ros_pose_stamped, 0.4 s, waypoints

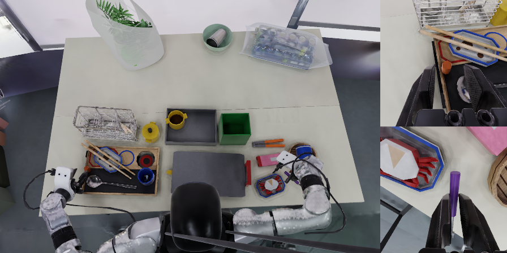R 181 -366 47, -2 -2 -100, 71 -70 0, 9. L 211 388 111, 77 -20 -61, -24 -97 2, 34. Camera -26 20 1103, 37 -1 -93, -3 -100 0
right_pose: {position: {x: 0.1814, y: -0.3657, z: 0.0472}, orientation: {x: 0.922, y: 0.387, z: -0.011, w: 0.006}}
right_gripper: {position: 0.0092}
left_pose: {position: {x: 0.2113, y: 0.3883, z: 0.1108}, orientation: {x: 0.892, y: -0.103, z: 0.436, w: 0.059}}
left_gripper: {position: 0.0341}

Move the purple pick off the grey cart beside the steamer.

right_pose: {position: {x: 0.1770, y: -0.3690, z: 0.0287}, orientation: {x: 0.926, y: 0.378, z: -0.011, w: 0.004}}
right_gripper: {position: 0.0000}
left_pose: {position: {x: 0.2115, y: 0.3885, z: 0.1104}, orientation: {x: 0.892, y: -0.103, z: 0.436, w: 0.060}}
left_gripper: {position: 0.0343}
